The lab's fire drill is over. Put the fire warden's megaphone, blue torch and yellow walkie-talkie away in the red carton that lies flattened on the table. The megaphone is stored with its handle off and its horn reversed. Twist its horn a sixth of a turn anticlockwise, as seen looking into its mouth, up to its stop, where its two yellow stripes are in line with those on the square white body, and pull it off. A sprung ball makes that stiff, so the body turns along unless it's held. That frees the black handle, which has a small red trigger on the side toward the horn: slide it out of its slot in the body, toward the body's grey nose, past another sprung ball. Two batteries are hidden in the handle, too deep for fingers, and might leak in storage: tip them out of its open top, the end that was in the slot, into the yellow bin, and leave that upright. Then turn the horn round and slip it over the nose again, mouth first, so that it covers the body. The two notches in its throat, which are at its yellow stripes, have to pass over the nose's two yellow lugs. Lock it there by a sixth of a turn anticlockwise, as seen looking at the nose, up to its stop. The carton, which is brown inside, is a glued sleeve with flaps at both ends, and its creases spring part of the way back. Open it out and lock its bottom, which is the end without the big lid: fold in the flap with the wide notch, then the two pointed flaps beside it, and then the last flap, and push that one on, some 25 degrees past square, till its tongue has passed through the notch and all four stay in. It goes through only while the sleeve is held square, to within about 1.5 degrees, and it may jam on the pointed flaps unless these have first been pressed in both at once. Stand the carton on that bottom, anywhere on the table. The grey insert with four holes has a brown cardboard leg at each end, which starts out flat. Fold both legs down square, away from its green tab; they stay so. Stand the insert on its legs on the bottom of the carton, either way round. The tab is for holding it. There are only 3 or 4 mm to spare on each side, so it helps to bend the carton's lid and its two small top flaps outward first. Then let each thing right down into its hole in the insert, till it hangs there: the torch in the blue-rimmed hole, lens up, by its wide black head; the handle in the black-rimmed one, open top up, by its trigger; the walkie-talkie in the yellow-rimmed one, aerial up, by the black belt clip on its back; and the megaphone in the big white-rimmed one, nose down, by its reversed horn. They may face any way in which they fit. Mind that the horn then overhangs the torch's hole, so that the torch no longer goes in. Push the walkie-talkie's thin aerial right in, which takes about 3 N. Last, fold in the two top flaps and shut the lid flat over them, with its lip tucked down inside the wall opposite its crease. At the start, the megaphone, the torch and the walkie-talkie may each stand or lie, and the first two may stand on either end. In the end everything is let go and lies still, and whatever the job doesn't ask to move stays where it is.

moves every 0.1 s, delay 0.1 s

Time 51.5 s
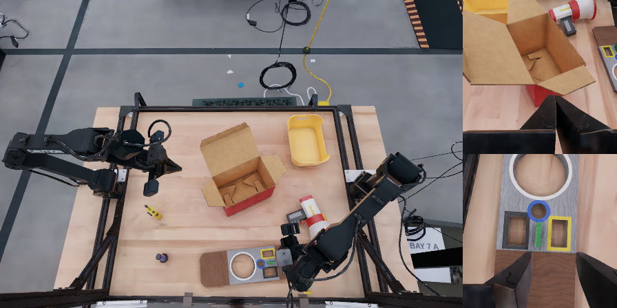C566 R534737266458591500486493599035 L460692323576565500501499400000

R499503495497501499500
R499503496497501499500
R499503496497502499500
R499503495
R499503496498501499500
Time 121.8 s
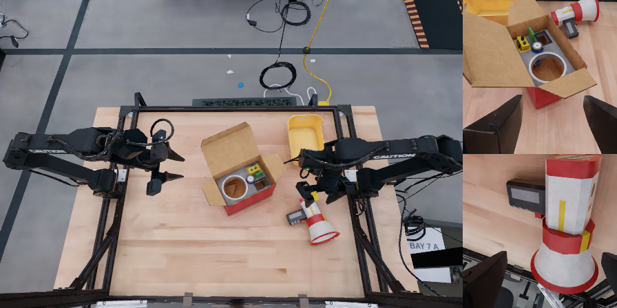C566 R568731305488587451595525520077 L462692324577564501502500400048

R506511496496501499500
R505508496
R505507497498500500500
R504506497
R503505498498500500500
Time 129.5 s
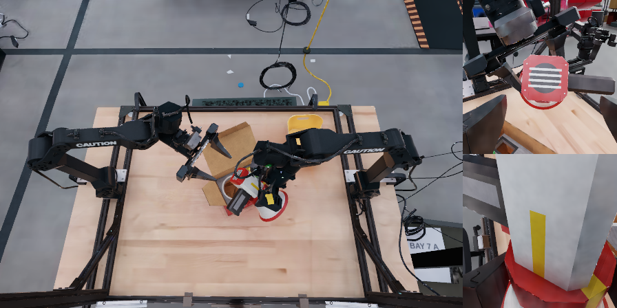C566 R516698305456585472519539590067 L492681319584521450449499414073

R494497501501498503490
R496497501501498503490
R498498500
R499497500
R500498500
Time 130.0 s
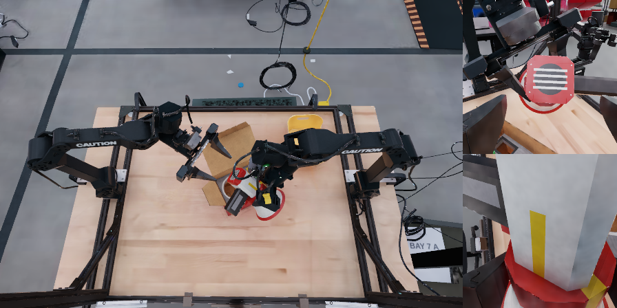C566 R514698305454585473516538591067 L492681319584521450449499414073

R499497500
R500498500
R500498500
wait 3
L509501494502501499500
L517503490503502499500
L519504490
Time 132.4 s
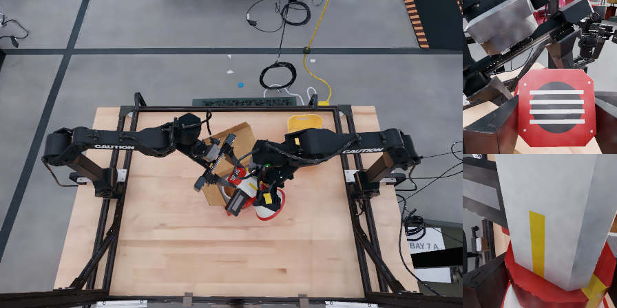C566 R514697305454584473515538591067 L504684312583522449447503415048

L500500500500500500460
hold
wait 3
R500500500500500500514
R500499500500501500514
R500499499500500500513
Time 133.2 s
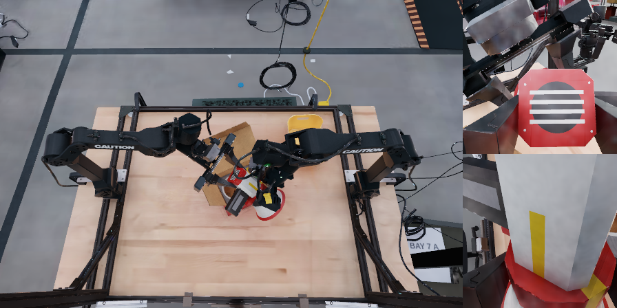C566 R514697305453584473515538591072 L504684312583522449447502415048

hold
L500498500
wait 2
R499501500495496503500 L500500500505504497490
R500499499490491507500 L500500500510509495490
R500499499488489509500 L500500500513512493490
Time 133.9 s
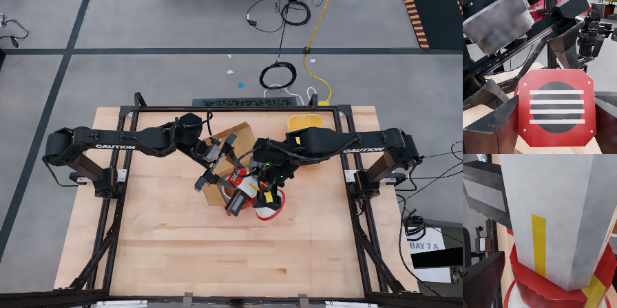C566 R514697305452581468511543590079 L504684312582523447445507417048

R500498499489489510500 L499500499513512493490
R500499499489489509500 L499500499513512493490
R500498499489489509500 L499500499513512493490
R500497499489489509500 L500501499513512493490
R501498499489489509500 L500500500513512493490
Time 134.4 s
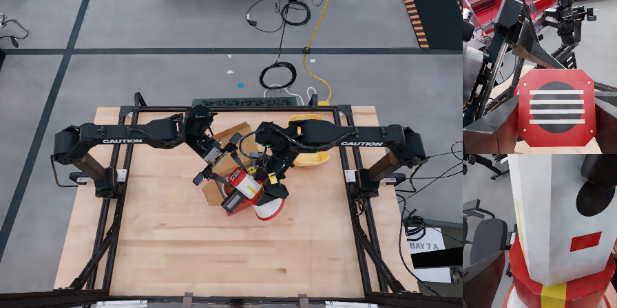C566 R514696304449564443487560579079 L504684312572526436431531435048

R500499500493493506500 L500501499508508496490
R500500500498498502500 L500500500503503499490
hold
hold
hold
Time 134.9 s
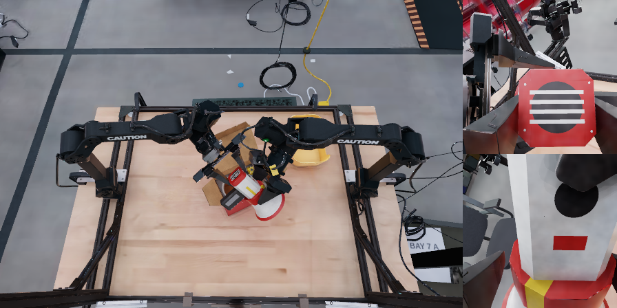C566 R514696304449556434478565572079 L504684312567529432427540445048

hold
R500501500500499501500
R500502502
R500502501499499501460
R500501500499499500460
R500501500500500500460
R500499500500500501460
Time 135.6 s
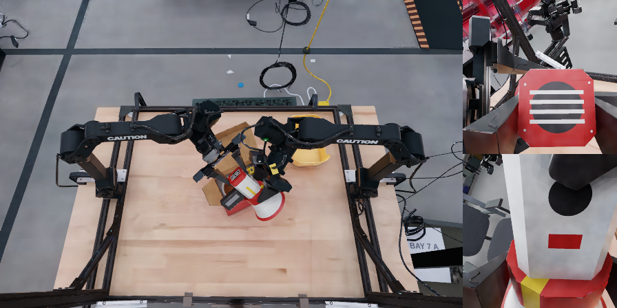C566 R514696305450555433476566572067 L504684312567529432427540445048

R500501500500500500460
R500500501500500500460
R500500500505505497490 L500500500495495503490
R499501501510510495490 L500500500490491505490
R499501501512513493490 L500500501487488506490
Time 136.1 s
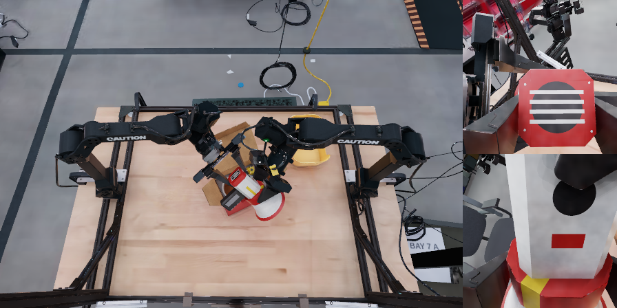C566 R514696305448559438480563575067 L504684312569528434428536440048

R500500502511513493490 L500499501488488506490
R500500502511513493490 L500500501488489507490
R500500502512513493490 L500500500488489507490
R500501503512513493490 L500500500488489506490
R500501502512513493490 L500501500487488507490
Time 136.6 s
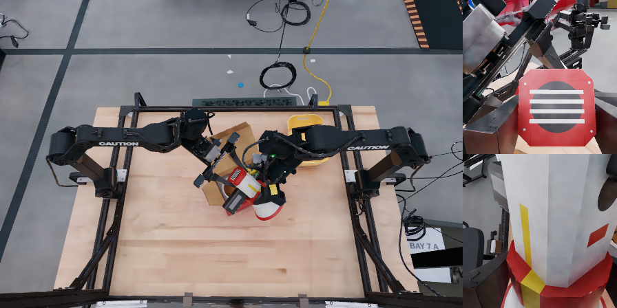C566 R513697306446576464505545589067 L504684312579524444440514421048

R500500501507508496490 L500499501487489506490
R500499501502503499490 L501499501488489507490
L500500500493493504490
L500499500498497501490
L497498502
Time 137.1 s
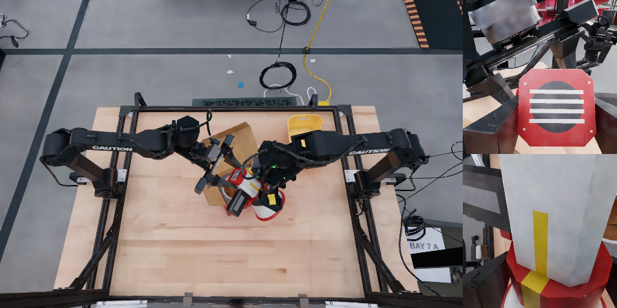C566 R514697305447581475514538591067 L504684312586523454453496412048

L494495503
L490491506
L488489506
L490490506
R503503498 L491490505
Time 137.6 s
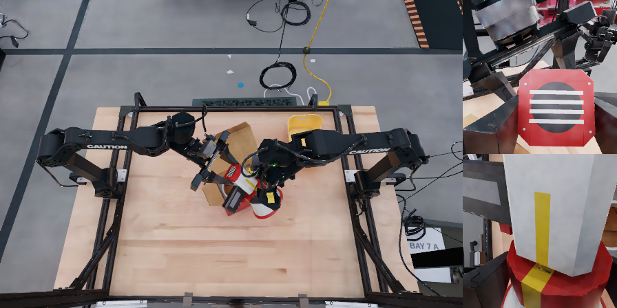C566 R513696306446581476515537592067 L500681314586523454454496411048

L493493504
L494493503
L495494503
L495495502
L496496502
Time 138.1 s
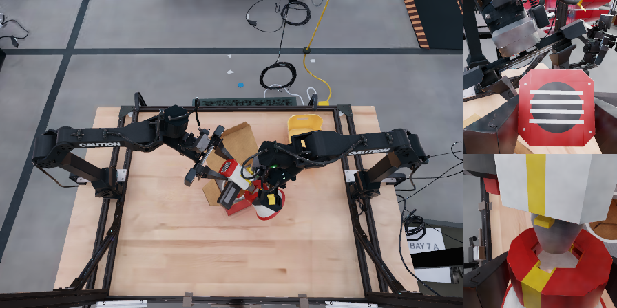C566 R514697306447581476515537592067 L497678316586523454454495411048

L497497502
L497496502
L497497502
L498498501
L499498500
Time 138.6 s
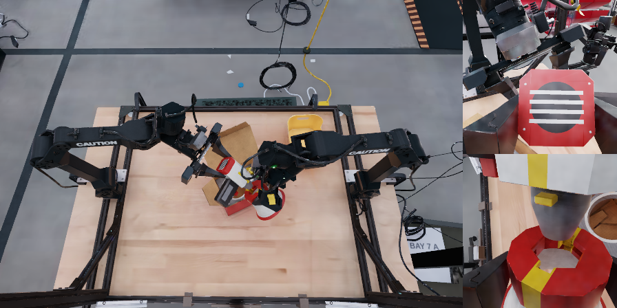C566 R514697306447581476515537592067 L496676317586523454454495411048

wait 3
R508510493501500501490 L498503498505499495490
R516521487502500502490 L496507496510498491490
R513519488 L497507496509498493490
R506519487504502507490 L496506496509497492490
R502522483508504512490 L495508495512496489490
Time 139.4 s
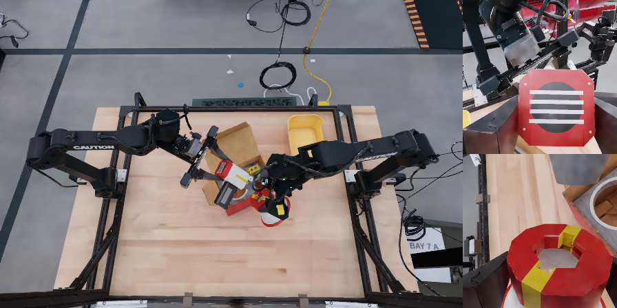C566 R518703302444580477514536592067 L494678316589519458456509411048

R502528478510505514490 L495511493514496487490
R501525478510505515490 L495511493514496488490
R501526479510505515490 L495510493514496488490
R501526478510504515490 L495510493514496488490
R501526478510505515490 L495510493514496487490
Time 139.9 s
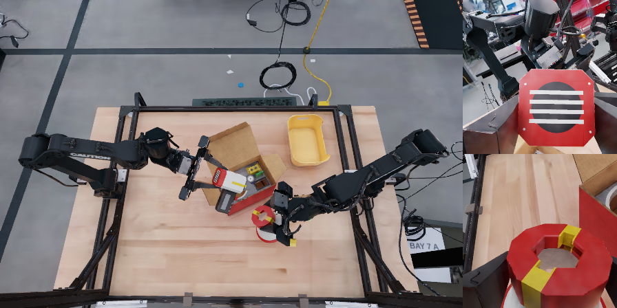C566 R520716291425566494512523597067 L492683312594509466466539415048

R502526477510505515490 L494510493514496487490
R502526477511505515490 L494511494514496488490
R502528477511504515490 L494510494514496488490
R502526478510504515490 L495510493514496488490
R503524481509504513490 L495510494513497490490
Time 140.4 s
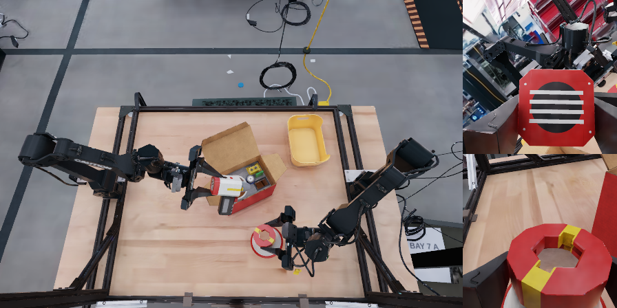C566 R521729279410543509514509599067 L489687309596496472482565426048

R502516487506503509490 L496507496509498493490
R501514492504502505490 L497506497507498493490
R500515494503502504490 L498506496507498493490
R500515495503502503490 L497506497507498494490
R500512496502501503490 L498505498506498496490
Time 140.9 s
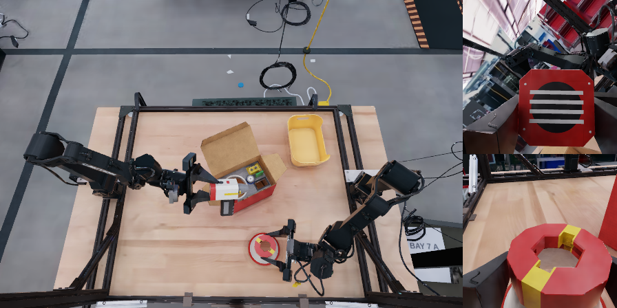C566 R521737274406529516517502598067 L487690306596486474494578437048

R500508498 L499504498504499497490
R500506500 L499504498504499497490
R501506501 L498504498504498496490
R501506501 L498505498504498497490
R500506501 L498504499504499497490
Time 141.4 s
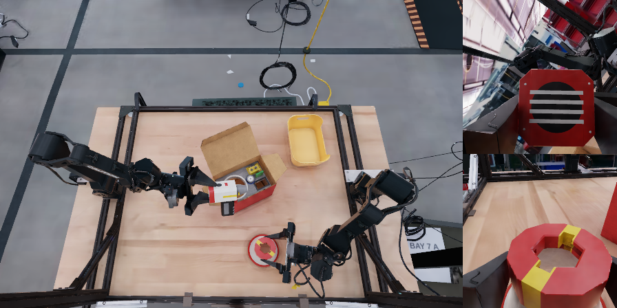C566 R522741273405527517517500598067 L486691305595482475501582443048

R500506500 L498504498504499497490
R500506500 L498503498504499497490
R500505500 L499503498503499497490
R500503501 L500503499
R500501501
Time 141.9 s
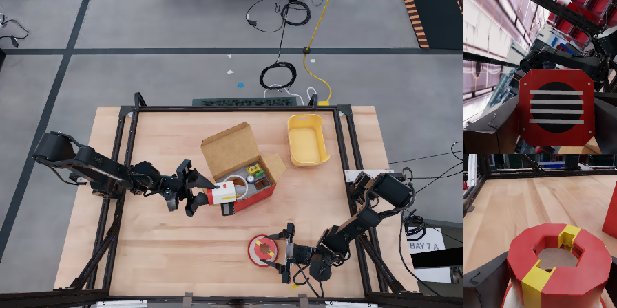C566 R522743273405527517517500598067 L486693305594478475506586449048

hold
hold
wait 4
R500501501501500500514
R500501500501500500514
R500501500500500500513
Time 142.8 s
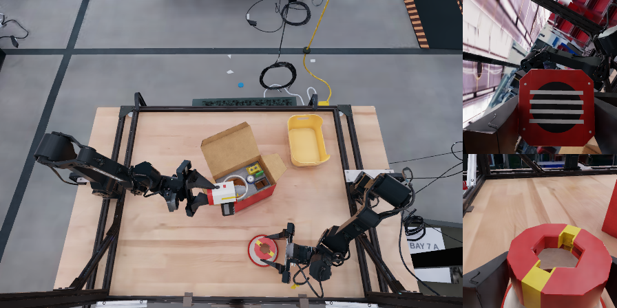C566 R522743273405527517518500598072 L486693305594478475506586449048

hold
hold
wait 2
R500481501
R500462502
R497459509496497501500
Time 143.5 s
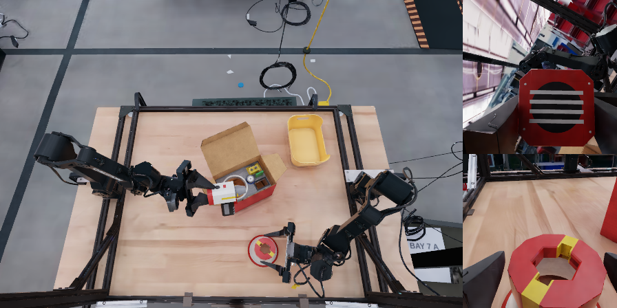C566 R522739273405527517518500598079 L486693304594478475506586449048

R493467516492495501500
R489470526489492502491
R487467531486490503491
R486466535485490503487
R487465533484489503492
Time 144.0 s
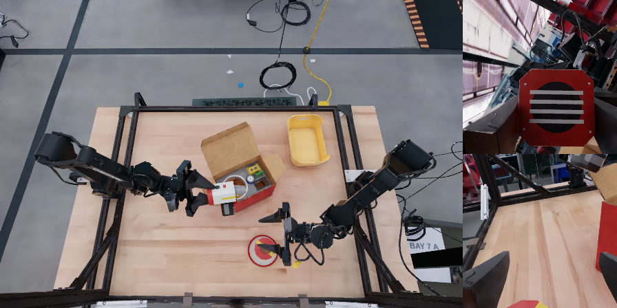C566 R517722284403526502507518598070 L486693304594478475506586449048

R487464533484489503489
R487465534485490503492
R487464533485489503489
R487464532485489502493
R492478520491493501500
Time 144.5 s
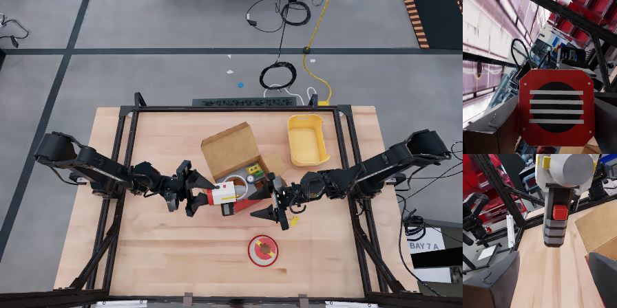C566 R509705301404520479490545589053 L486693304594478475506586449048

R498492505497497501500
hold
hold
hold
hold
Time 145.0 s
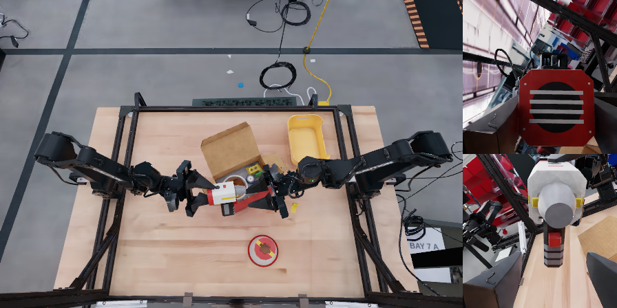C566 R508701304405517473485550585052 L486693304594478475506586449048

R488503497501502502500
R479505495501504503500
R478504494501504504500
R482503496501503503500
R487502497
R489501498
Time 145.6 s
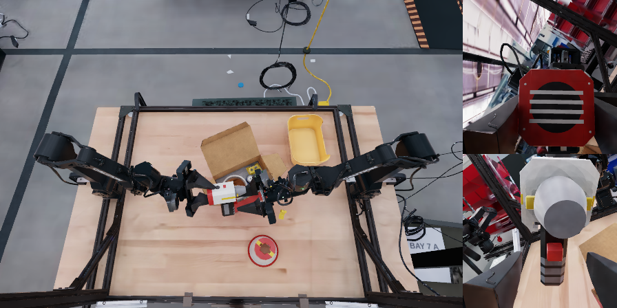C566 R500704301403514478487548587052 L486693304594478475506586449048

R491501498
R492499498
R493499498
R494500498500501501500
R495500499
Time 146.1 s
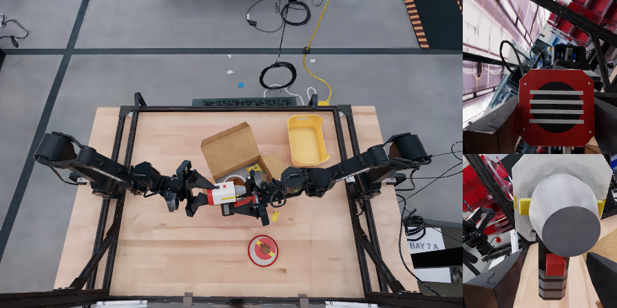C566 R496704301403514479488548587052 L486693304594478475506586449048

R495499499
R495500499
R496500499
R498499499500500500460
R499499500500500500460
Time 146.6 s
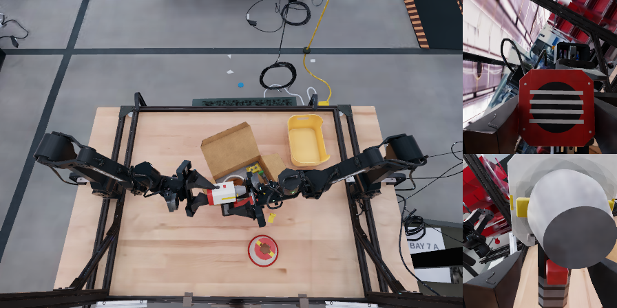C566 R493705300403513479488548587046 L486693304594478475506586449048

R499499500500500500461
R500499501500500501479
R500499500500500501479
R500500501500500500479
hold
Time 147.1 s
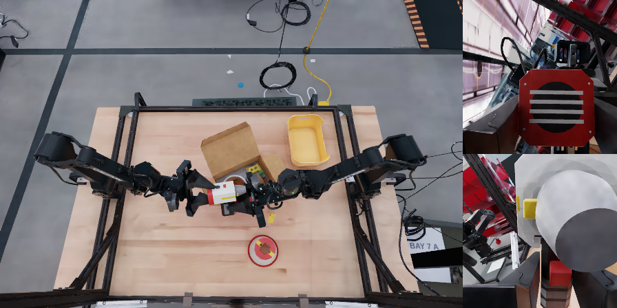C566 R493704300403513479487548587023 L486693305594478476506586449048

hold
hold
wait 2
R504501500
R508501501
R514501502
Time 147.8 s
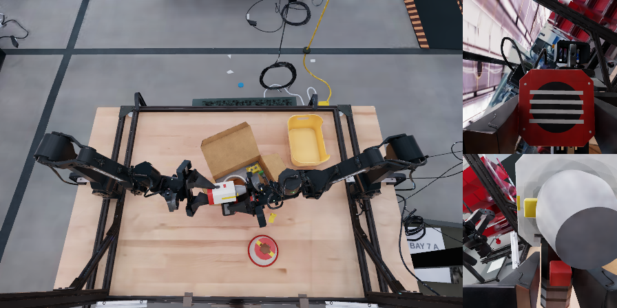C566 R494704300403513479487548587023 L486693305595478476507586449048

R518501502
R519501502
R518501503
R515501502
R509500501
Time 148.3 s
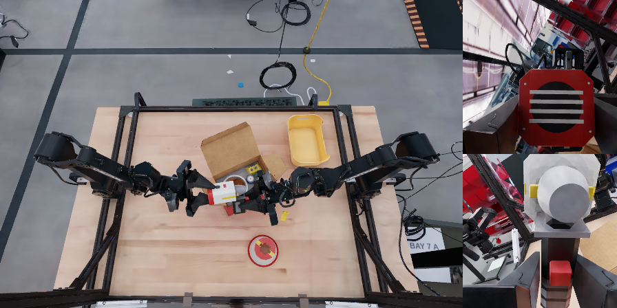C566 R502705301403513479488548587023 L486693305594478476507586449048

R507501499
R507502499
R507503499
R506501498
R505501498
